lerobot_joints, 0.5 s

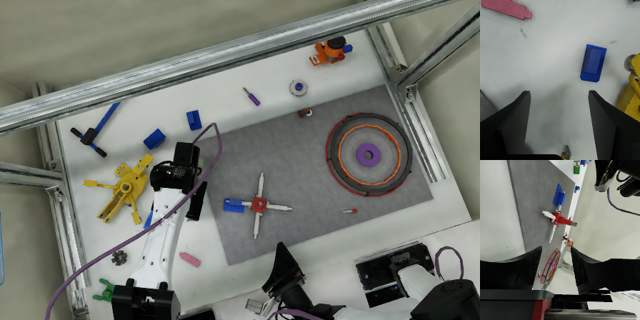R joints 95 99 44 -10 63 -28, 132 -12 84, 88 27 -40, 37 16 91, 63. L joints -22 115 89 -70 -12 6, 307 225 76, -2 22 -98, 48 86 19, 68. Camera 233 70 956, 18 -5 -98, -28 -96 0
{"right_j1.pos": 95.4, "right_j2.pos": 99.1, "right_j3.pos": 44.1, "right_j4.pos": -10.5, "right_j5.pos": 63.3, "right_j6.pos": -28.4, "right_grip.pos": 73, "left_j1.pos": -22.2, "left_j2.pos": 115.3, "left_j3.pos": 88.5, "left_j4.pos": -70.0, "left_j5.pos": -11.7, "left_j6.pos": 6.5, "left_grip.pos": 79}

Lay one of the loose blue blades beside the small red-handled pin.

{"right_j1.pos": 95.4, "right_j2.pos": 99.1, "right_j3.pos": 44.1, "right_j4.pos": -10.5, "right_j5.pos": 63.3, "right_j6.pos": -28.4, "right_grip.pos": 74, "left_j1.pos": -19.2, "left_j2.pos": 106.8, "left_j3.pos": 78.5, "left_j4.pos": -60.9, "left_j5.pos": -16.8, "left_j6.pos": -15.5, "left_grip.pos": 79}
